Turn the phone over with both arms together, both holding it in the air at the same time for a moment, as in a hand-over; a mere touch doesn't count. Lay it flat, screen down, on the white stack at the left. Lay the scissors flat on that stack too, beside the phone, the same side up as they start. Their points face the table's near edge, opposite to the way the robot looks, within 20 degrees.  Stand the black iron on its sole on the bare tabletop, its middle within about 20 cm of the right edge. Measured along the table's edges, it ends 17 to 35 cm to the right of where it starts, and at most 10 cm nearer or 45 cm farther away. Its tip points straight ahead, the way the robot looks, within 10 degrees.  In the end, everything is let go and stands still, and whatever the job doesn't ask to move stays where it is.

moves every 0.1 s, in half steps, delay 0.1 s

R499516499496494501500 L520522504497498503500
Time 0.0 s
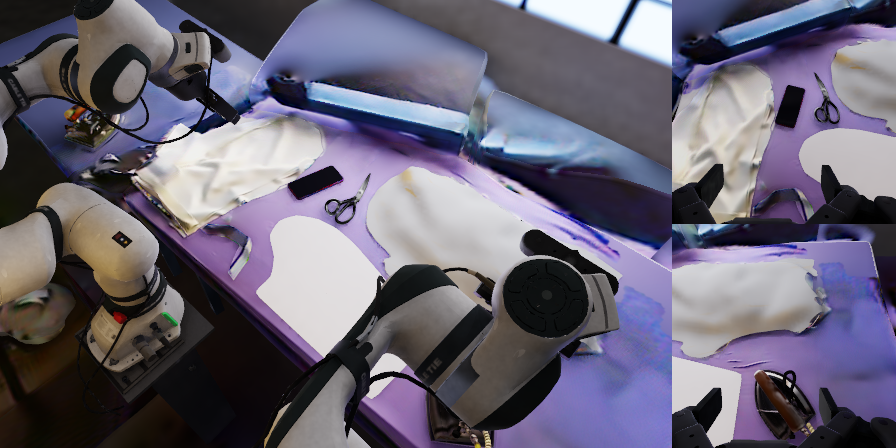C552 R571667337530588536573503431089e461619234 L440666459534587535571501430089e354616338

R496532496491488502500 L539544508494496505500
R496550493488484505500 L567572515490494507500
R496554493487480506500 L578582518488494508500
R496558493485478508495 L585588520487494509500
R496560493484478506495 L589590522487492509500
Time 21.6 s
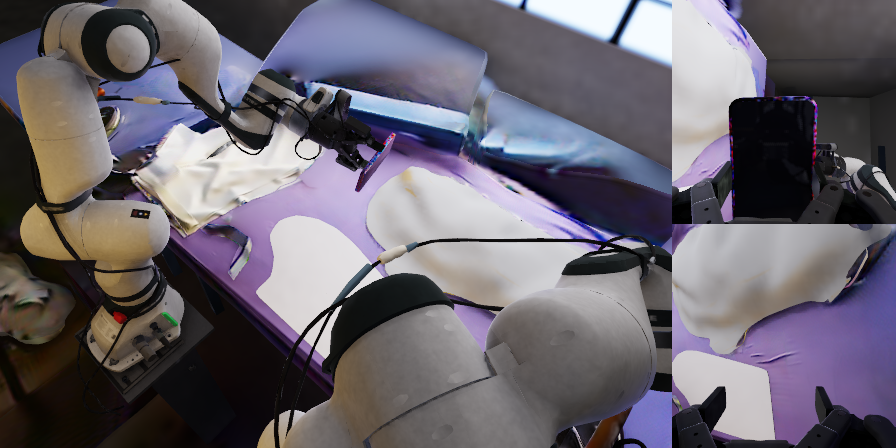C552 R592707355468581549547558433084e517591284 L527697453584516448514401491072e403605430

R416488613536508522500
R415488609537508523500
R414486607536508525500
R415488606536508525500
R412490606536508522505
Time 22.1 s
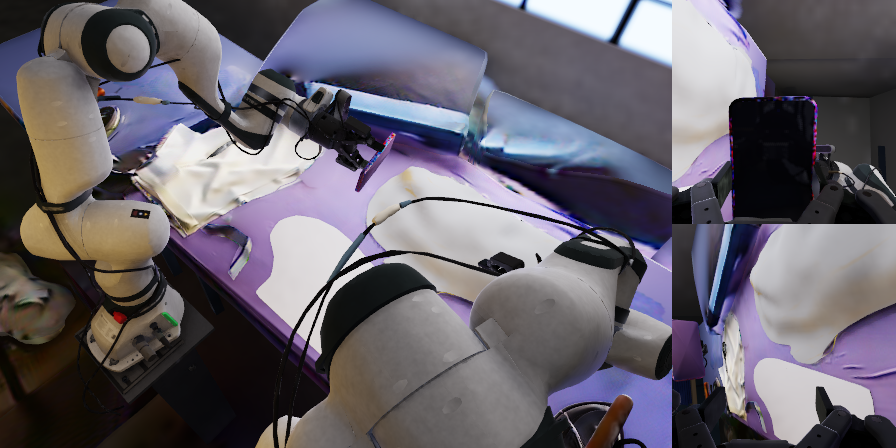C552 R569704384457553573526585454084e517592289 L527697453584516448514401491072e403605430

R414490604537510523505
R411488601537510523500
R410488600537510523500
R407488600534510523500
R408488601536510522500
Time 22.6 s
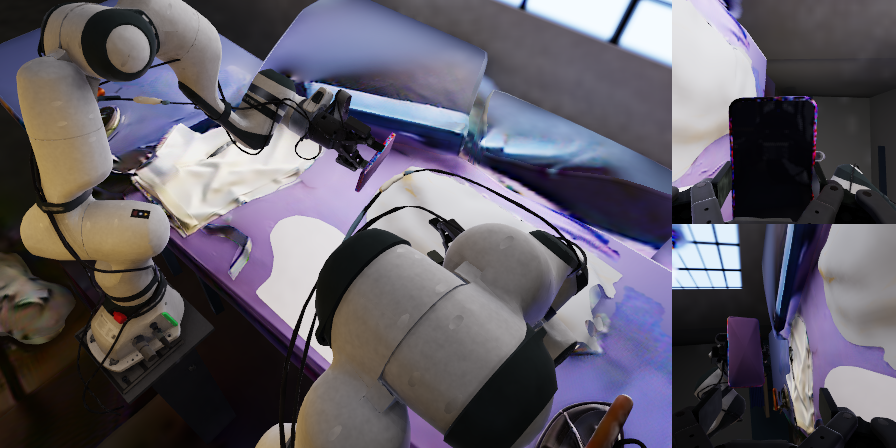C552 R544701410456517588502598483089e518595304 L527697453584516448514401491072e403605430

R416488595536508522500
R420490588533508522500
R441490569526508517500
R454490557519508512500
R483490529510504505500
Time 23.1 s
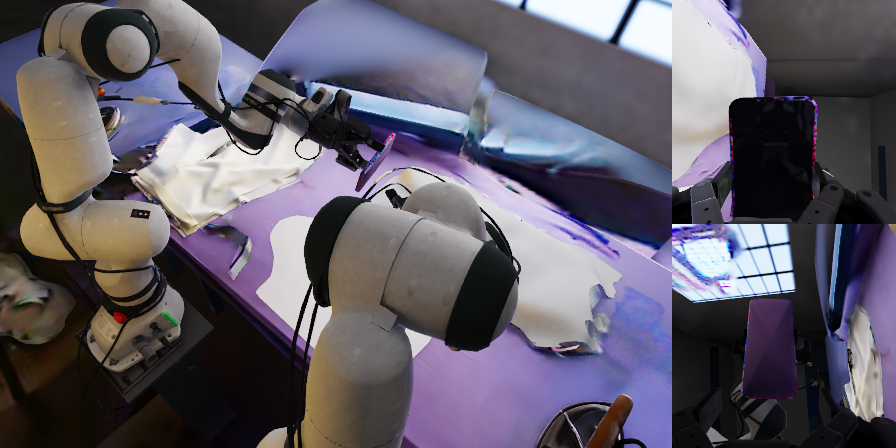C552 R524699431462487591484598508089e517601321 L527697453584516448514401491072e403605430

R500494508
R507494499
R501494499
hold
R503496500
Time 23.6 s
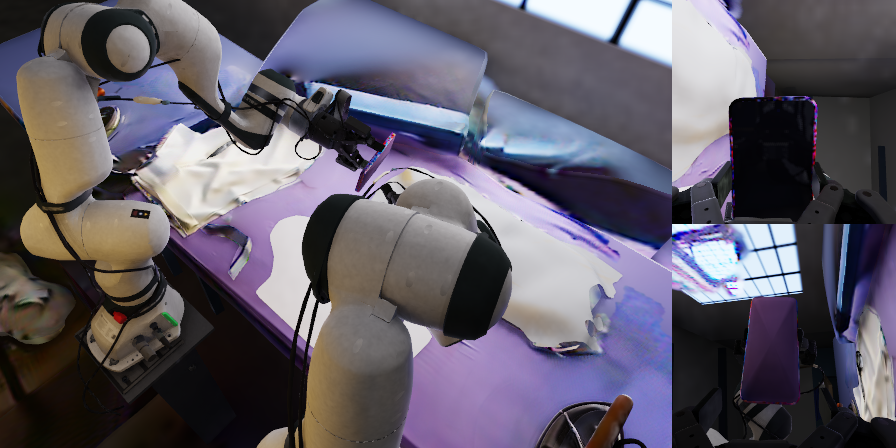C552 R524699432462485591484598509089e516602323 L527697453584516448514401491072e403605430

hold
hold
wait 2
R490496519
R481490539
R475492552
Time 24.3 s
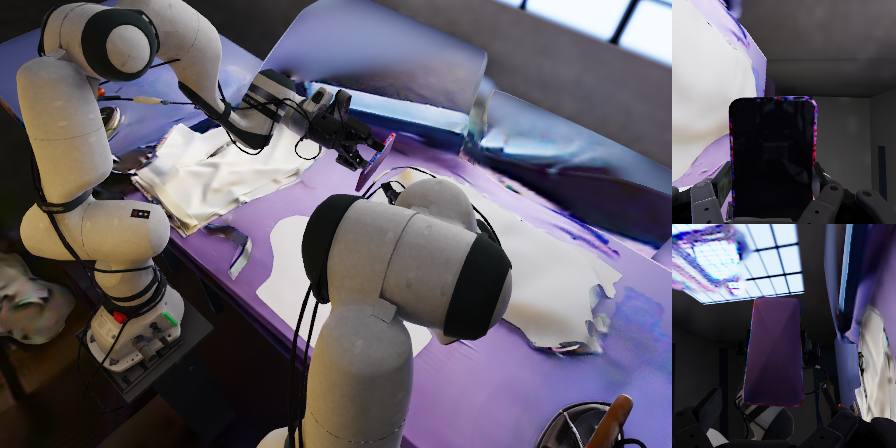C552 R522697435462485591484598510089e516603324 L527697453584516448514401491072e403605430

R479494548
R488498538
R491498532
R491498526
R491498526
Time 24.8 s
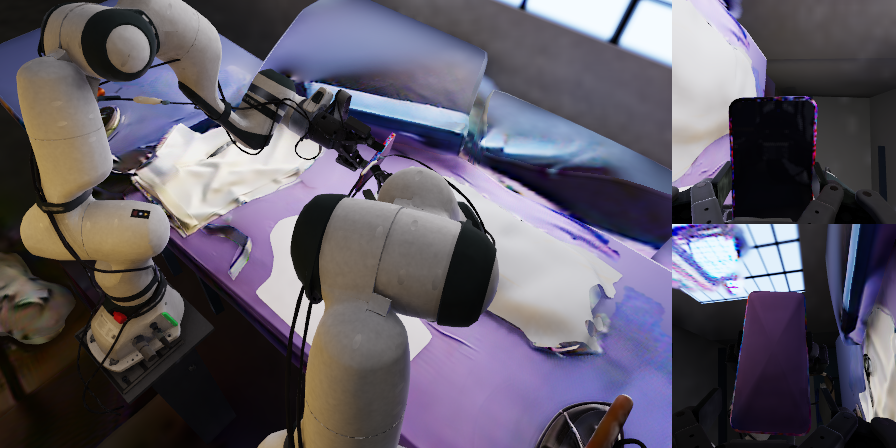C552 R518696444462485591484598510089e513603326 L527697453584516448514401491072e403605430

R496500514500500500460
R501504507500500500460
R503504500499500501460
R501500501501500501460
R501500501501500501460
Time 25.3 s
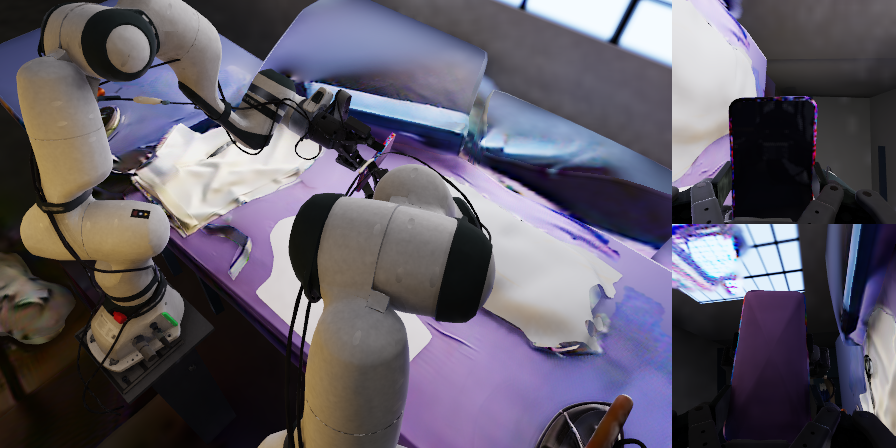C552 R517696446462485591485598510072e513604327 L527697453584516448514401491072e403605430

R501500501501500501460
R501500501500500500460
hold
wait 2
L500498500500500500516
L500498500500500500516
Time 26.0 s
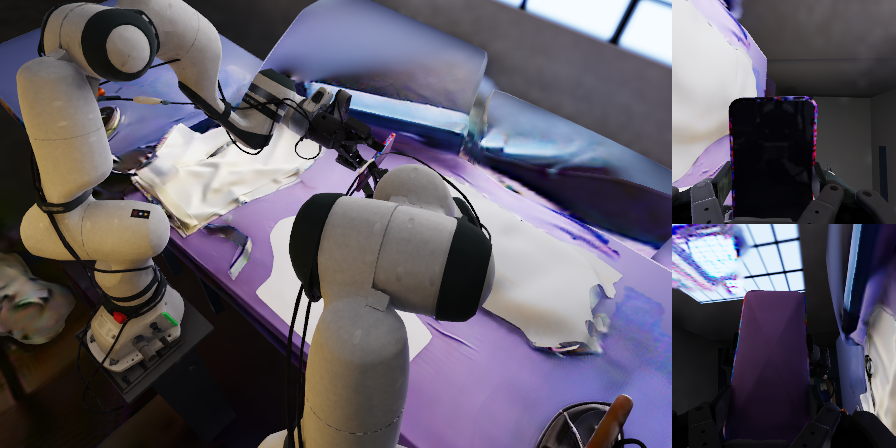C552 R517696446462485591484598510072e513604327 L527697453584517448514401491072e403604430

L484496509500500500516
L466498522501500501511
L440490538503500503500
L430484544504500504500
R483506508500496492490 L426466556509500513500
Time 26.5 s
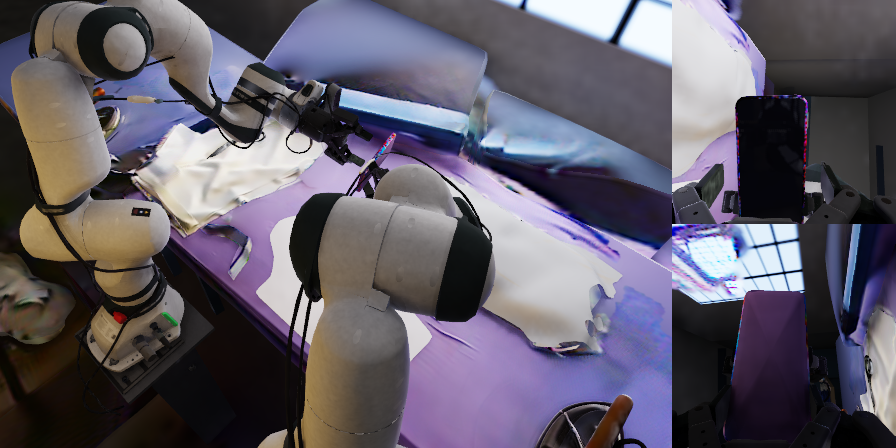C552 R517696446462485591484598510072e513605328 L517694460584517449514401491088e400602427

R468516518498494483490 L430454560513502521500
R444532537496488469490 L437436570518502529500
R432540547497484457490 L439432573518500532500
R424544553495480453490 L439430576519500534500
R422546554494480452490 L436430576520500531500
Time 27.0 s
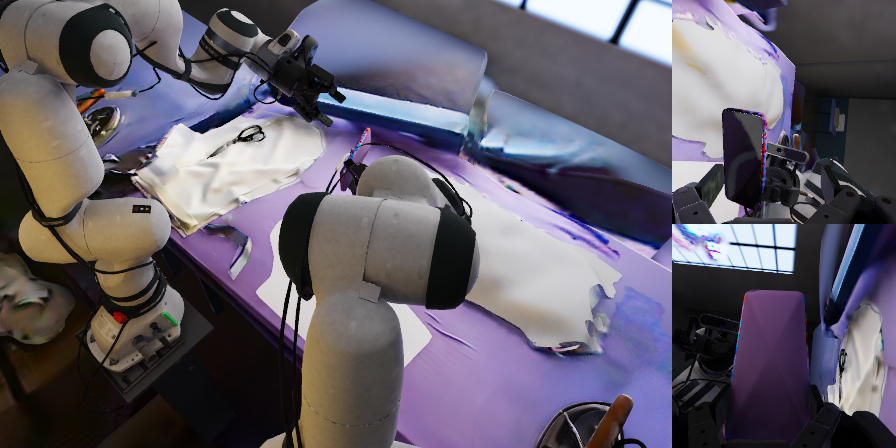C552 R502704455449501586514599508072e508607331 L500677478577544453537410477088e398596416

R419548554494480449490 L438430577520500531500
R421548555494480449490 L438430577519500534500
R422550557496482450490 L442432573518500532500
R423548555496482450490 L447436569517500528500
R422550557494482449490 L459454556513502521500
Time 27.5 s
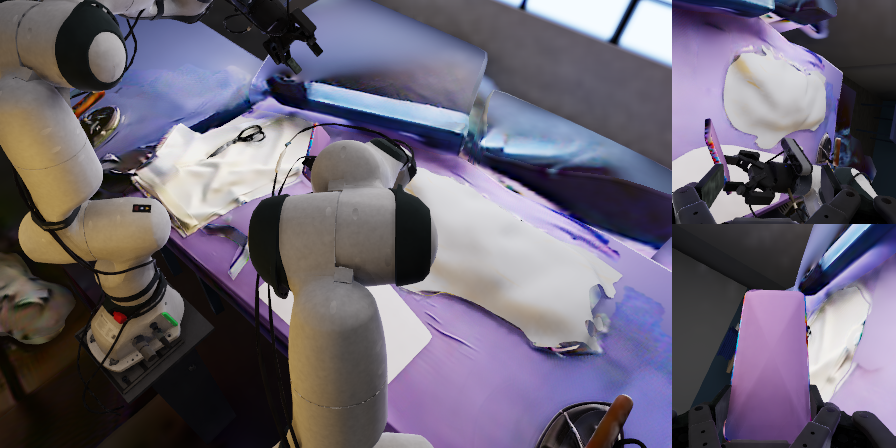C552 R480716469441531575557581511072e498613339 L484658497561570463559428463088e397595413

R422548557494480449490 L469464546510502518500
R423548558496480447490 L487482525507500510500
R425550557494482449490 L497494511
R426548558494484449490 L501506501
R423546558496482450490 L500504506
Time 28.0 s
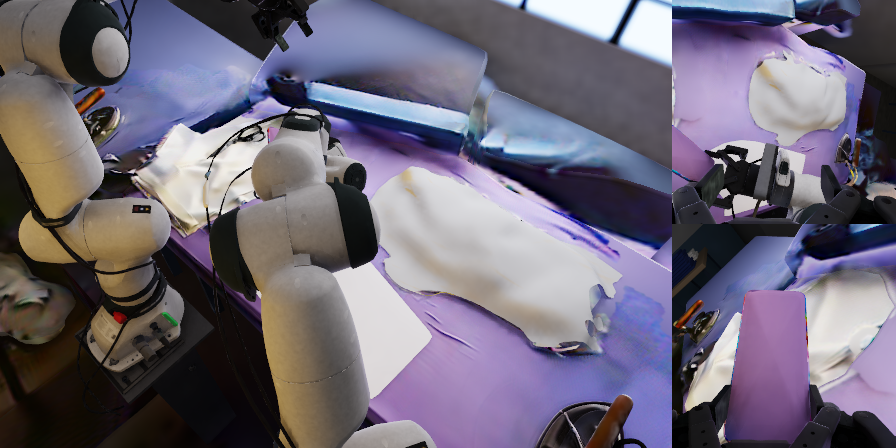C552 R458729483451561562586546523072e482627347 L480654502555576465564435460088e396596416

R426548558494482449490 L500500506
R427548560494482449490
R438546553495486456490
R451546544498490464490
R479542530498494477490
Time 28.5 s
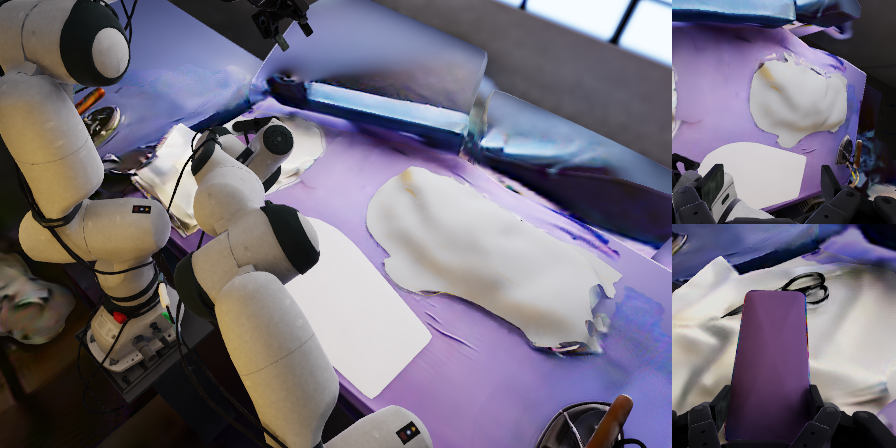C552 R439743495471580553593509537072e466649352 L480654502555576466565435460088e396596416

R487534522499496487490
R494530514499496493490
R494534511500498494490
R497536508
R500538506
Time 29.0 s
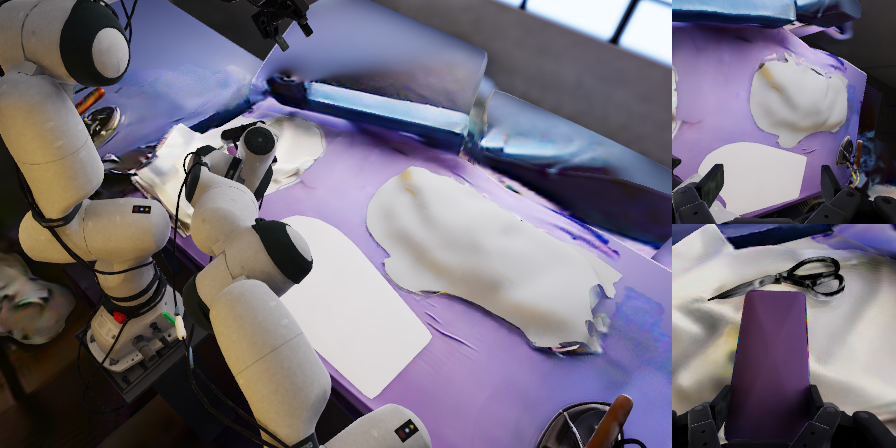C552 R436753497476582552592502540072e464662354 L480654503555576466565435460088e396596416

R501530504
R503522506
R500508506501500499517
R498498504500500500517
R500496503500502500517
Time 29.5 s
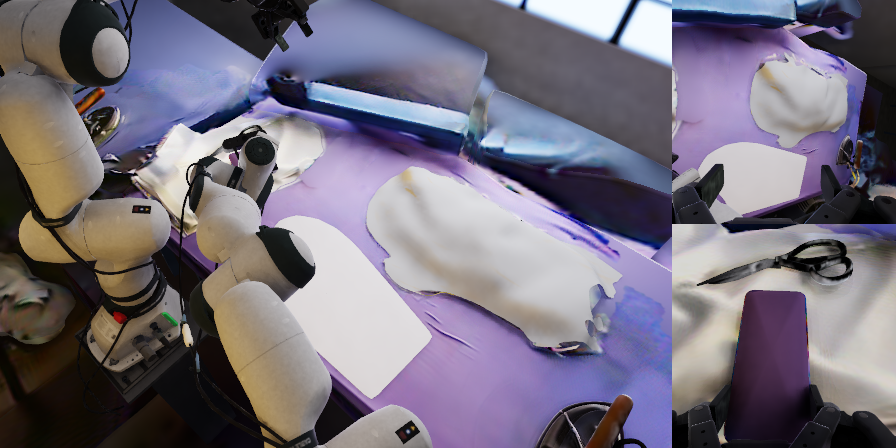C552 R436758498476582552592502540078e465668355 L480654503555576466565435460088e396596416

R504500502500500500511
R504502499
hold
hold
hold
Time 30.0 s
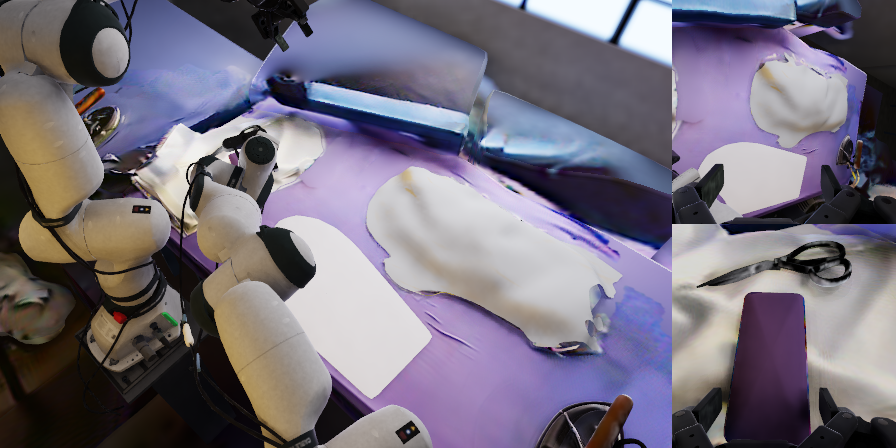C552 R436758498476582552592502540089e465665354 L480654503555576466565435460088e396596416

R505478493
R506458486
R516436473
R525434464
R548436449
R558436439
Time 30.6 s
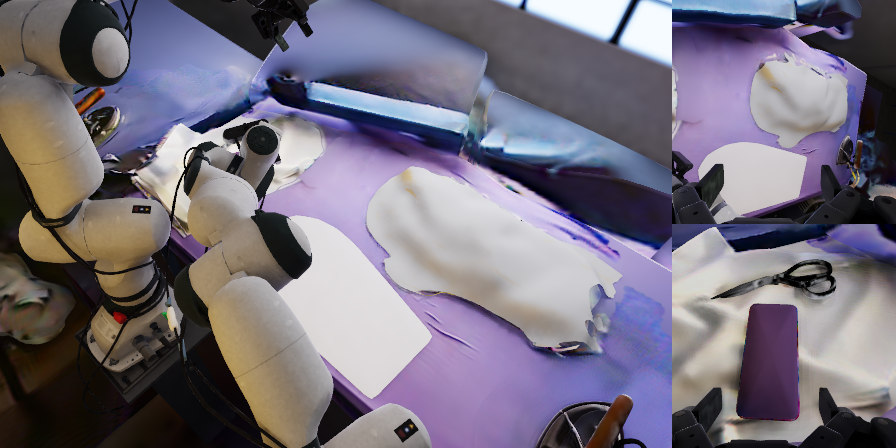C552 R442743492476582552592502540089e465647350 L480654503555576466565435460088e396596416

R567436431
R567436431
R564444437
R560450444
R543462458
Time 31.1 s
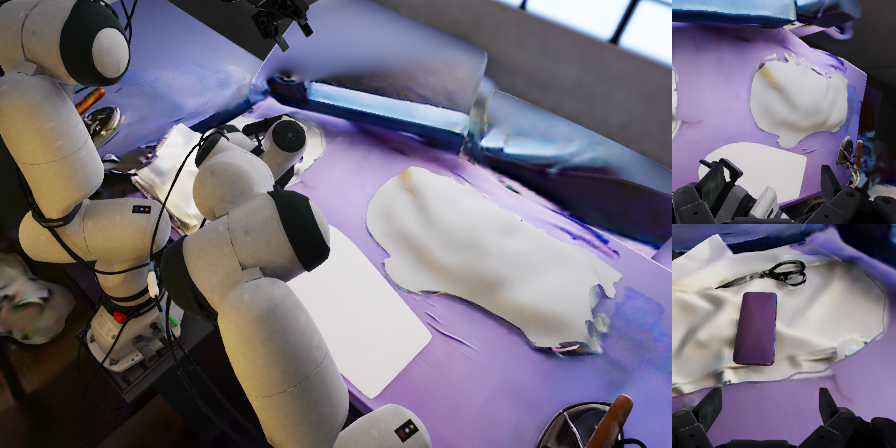C552 R460726475476582552592502540089e472623340 L480654503555576466565435460088e396596416

R533472468
R515488484
R506498495
hold
hold
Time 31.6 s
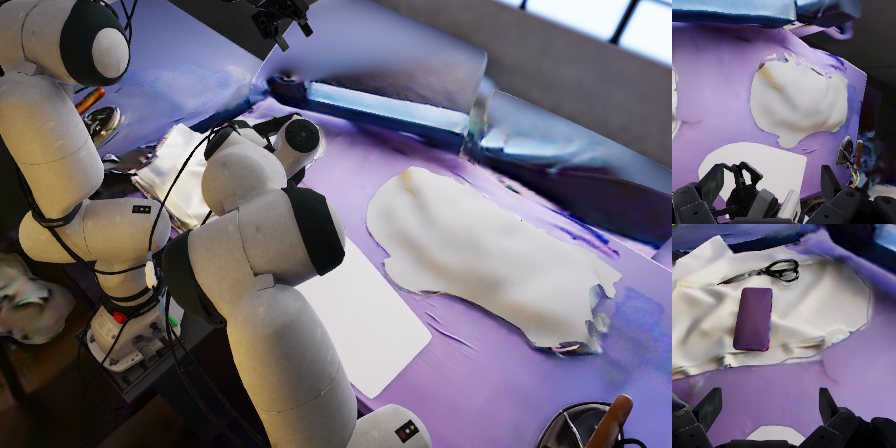C552 R463723471476582552592502540089e475617336 L480654503555576466565435460088e396596416

R501498504
hold
hold
hold
hold
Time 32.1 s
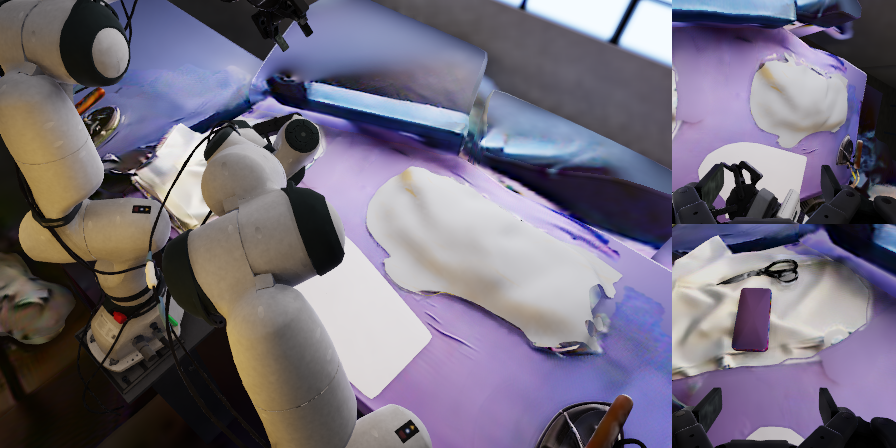C552 R463723472476582552592502540089e475617336 L480654503555576466565435460088e396596416

hold
hold
hold
hold
hold
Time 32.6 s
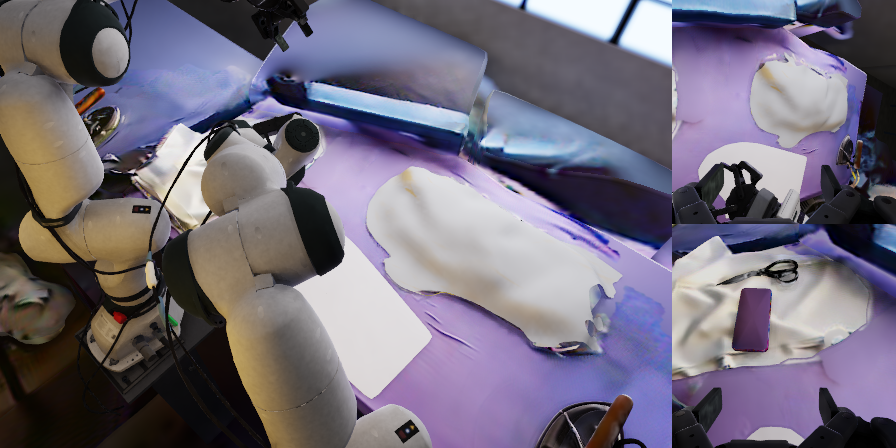C552 R463723472476582552592502540089e475617336 L480654503555576466565435460088e396596416

hold
hold
hold
hold
hold
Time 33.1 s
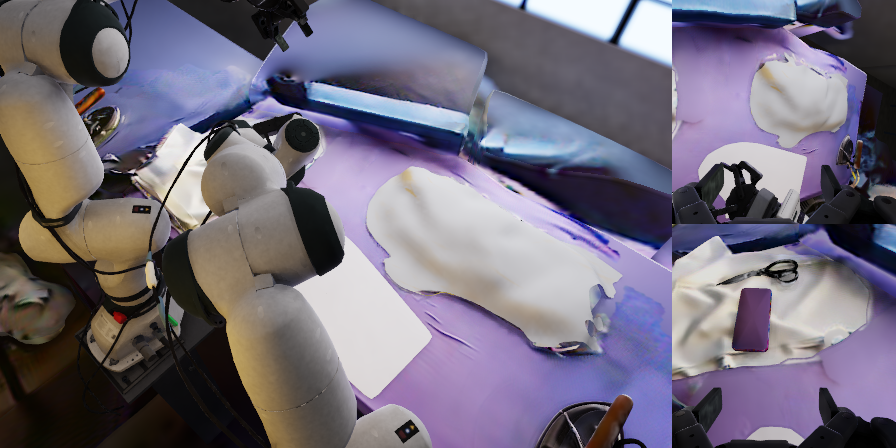C552 R463723472476582552592502540089e475617336 L480654503555576466565435460088e396596416

done
